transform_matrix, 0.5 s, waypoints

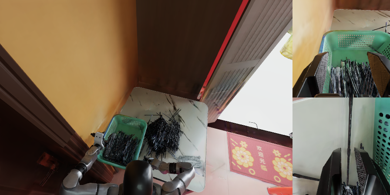R 216 -15 35, 28 47 -84, 40 74 54, 16. L 331 234 248, 90 -25 -35, -26 -96 1, 49. Camera -56 -18 1102, 64 0 -77, 2 -100 1
right matrix: -0.874 0.398 0.278 0.216 0.485 0.740 0.466 -0.015 -0.021 0.542 -0.840 0.035; gripper: 0.016
left matrix: 0.343 -0.264 0.901 0.331 -0.080 -0.964 -0.252 0.234 0.936 0.015 -0.352 0.248; gripper: 0.049

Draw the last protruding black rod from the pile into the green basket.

right matrix: -0.874 0.399 0.278 0.224 0.486 0.741 0.464 -0.003 -0.021 0.540 -0.841 0.017
left matrix: 0.345 -0.264 0.901 0.331 -0.081 -0.964 -0.252 0.235 0.935 0.014 -0.354 0.248; gripper: 0.050
